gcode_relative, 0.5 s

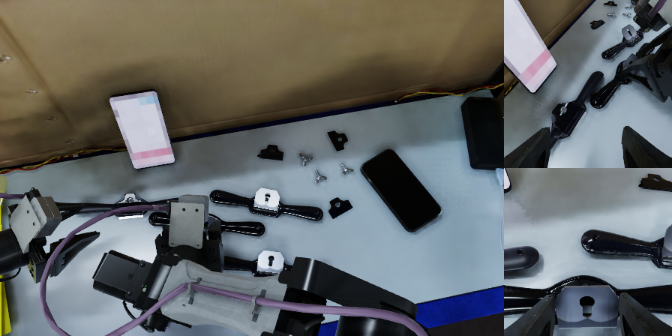R 337 91 33, 71 -32 -62, -30 -94 14, 43. L 354 269 111, 36 -82 -44, -92 -40 1, 50. Camera 112 50 739, 41 -8 -91, -19 -98 0

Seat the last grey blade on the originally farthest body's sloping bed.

T1 G91 G1 X9.5 Y0.3 Z-0.2 A0.1 B-0.2 C-6.1 S38.6
T2 G91 G1 X0.0 Y0.0 Z0.0 A0.0 B0.0 C0.0 S49.4
